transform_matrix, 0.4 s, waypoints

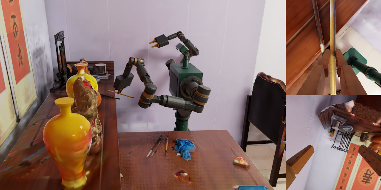R 188 -501 531, 94 1 -35, -13 95 -30, 72. L 508 112 289, 30 -34 -89, -73 -69 1, 8. Camera 523 1836 893, -10 -93 -34, -99 11 0
right matrix: -0.325 -0.125 0.937 0.188 -0.323 0.946 0.015 -0.501 -0.889 -0.298 -0.348 0.531; gripper: 0.072
left matrix: 0.617 -0.728 0.299 0.508 -0.646 -0.685 -0.336 0.112 0.450 0.015 -0.893 0.289; gripper: 0.008

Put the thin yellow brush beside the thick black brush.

right matrix: -0.325 -0.125 0.937 0.189 -0.322 0.947 0.015 -0.501 -0.889 -0.297 -0.348 0.531
left matrix: 0.700 -0.642 0.314 0.573 -0.568 -0.766 -0.300 0.052 0.434 0.032 -0.901 0.279; gripper: 0.000
